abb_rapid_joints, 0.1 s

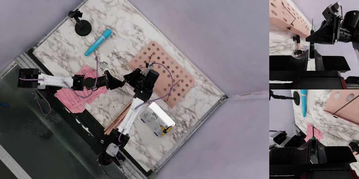R joints 17 121 118 -60 -43 17, 407 -55 197, 11 75 -65, 21 -66 -72, 14. L joints -48 96 52 35 -18 -69, 357 -55 197, 86 -49 -15, -8 -42 90, 17. Camera 326 -212 1408, 5 6 -100, 71 -71 -1
T_ROB_R: MoveAbsJ [16.5,120.8,117.5,-60.4,-43.1,17.4], vmax, fine, tool0;
T_ROB_R: g_MoveTo 14.3;
T_ROB_L: MoveAbsJ [-48.0,95.8,52.2,34.6,-18.0,-69.3], vmax, fine, tool0;
T_ROB_L: g_MoveTo 17.3;

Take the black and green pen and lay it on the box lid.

T_ROB_R: MoveAbsJ [16.5,120.9,117.3,-59.7,-42.4,17.3], vmax, fine, tool0;
T_ROB_R: g_MoveTo 0.0;
T_ROB_L: MoveAbsJ [-48.3,95.6,52.4,34.6,-18.7,-69.4], vmax, fine, tool0;
T_ROB_L: g_MoveTo 55.6;
